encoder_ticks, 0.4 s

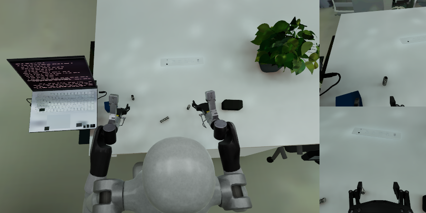R joints -7 21 -1 -126 29 61 -10, 459 -210 147, 80 16 -58, 19 -98 -1, 69. L joints 5 25 4 -124 -39 61 19, 454 244 135, 78 -8 -62, -12 -99 -2, 69. Camera 51 46 1277, 32 -2 -95, -4 -100 1
1970,2287,2042,617,2381,2741,1938,69,2104,2337,2096,640,1601,2737,2263,69

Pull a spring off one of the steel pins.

2027,2364,2011,640,2413,2807,2014,69,2098,2429,2150,723,1629,2584,2117,69
